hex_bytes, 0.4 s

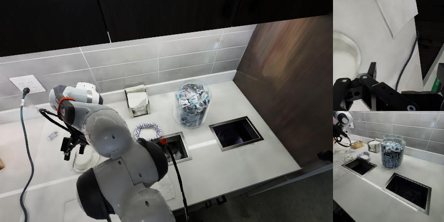R -427 700 268, -18 63 -75, -13 -77 -62, 88. Camera 855, 0 79 61, 100 0 0

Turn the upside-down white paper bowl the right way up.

8287597C3B8C85478C00A
